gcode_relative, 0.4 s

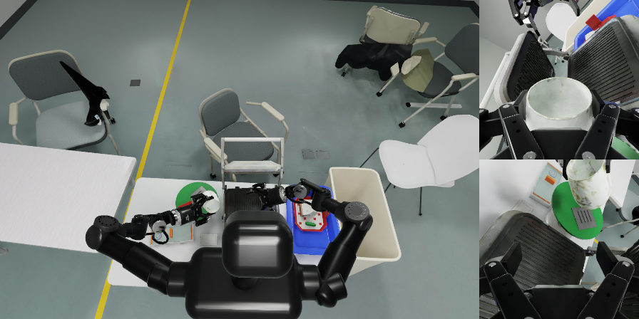R 363 -17 314, -1 78 -62, 77 41 50, 86. L 345 150 302, 53 -80 -29, -60 -11 -79, 74. Camera -135 25 1423, 55 2 -84, 7 -100 2

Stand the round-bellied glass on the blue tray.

T1 G91 G1 X0.0 Y0.0 Z0.0 A0.0 B0.0 C0.0 S87.0
T2 G91 G1 X-0.1 Y-37.4 Z0.6 A-7.8 B4.5 C-1.1 S33.3
